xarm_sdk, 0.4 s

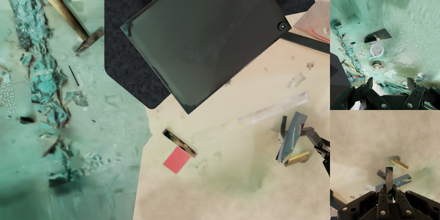R 371 -665 97, 14 37 -92, -78 61 13, 18. L 373 361 414, 47 0 -88, 1 100 0, 88. Camera 672 -80 974, -23 -20 -95, 5 -98 19
right.set_servo_cartesian([371.0, -665.0, 97.0, 172.2, 21.9, -130.8])
right.set_gripper_position(174)
left.set_servo_cartesian([373.0, 361.2, 413.6, 179.8, 27.8, 179.5])
left.set_gripper_position(850)

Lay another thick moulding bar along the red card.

right.set_servo_cartesian([369.7, -660.7, 103.1, 172.2, 21.8, -130.8])
right.set_gripper_position(0)
